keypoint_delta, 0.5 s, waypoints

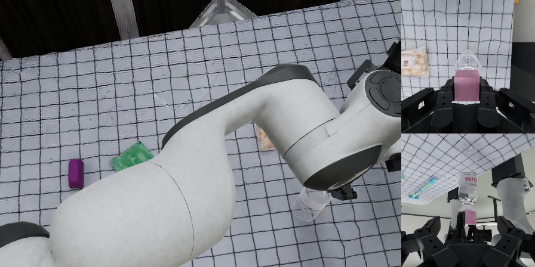R 315 844 377, -51 52 -69, 80 0 -60, 85. L 235 863 277, 0 100 -1, 15 -1 -99, 30. Camera 1109, 0 92 39, 100 0 0

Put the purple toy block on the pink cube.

R500500500497500503504500497 L495462501504500470496500530
